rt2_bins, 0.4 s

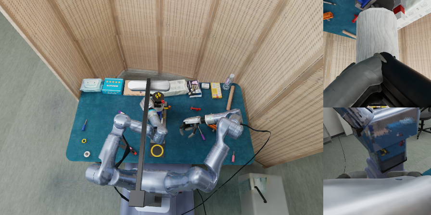R 272 -180 272, -87 35 -34, 43 88 -20, 33, tips -10 100 121, -23 124 146, -29 85 92, -45 83 82, -60 78 70. L 476 4 331, 58 -62 -52, 73 68 0, 71, tips 0 80 131, 14 140 146, 19 65 66, 34 65 59, 50 71 53. Camera -83 -48 1322, 46 2 -89, 5 -100 0

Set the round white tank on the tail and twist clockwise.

0 128 128 128 128 128 128 155 128 128 128 128 128 128 128 128 128 128 128 128 128 128 128 128 127 119 124 127 134 186 128 128 128 128 128 128 128 128 128 128 128 128 128 128 128
